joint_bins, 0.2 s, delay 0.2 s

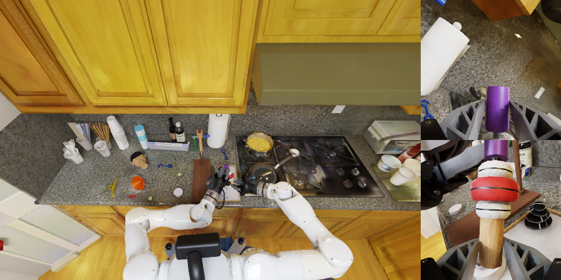R joints 22 -2 -37 -104 82 10 42, 448 -196 127, 47 79 -39, 77 -58 -27, 23. L joints 28 -64 3 -113 -75 -35 49, 499 -159 210, 83 -54 16, -53 -66 53, 25. Camera -87 -37 1111, 67 -4 -74, -6 -100 -1

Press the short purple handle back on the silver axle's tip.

128 128 128 128 128 128 128 0 128 128 128 128 128 128 128 0
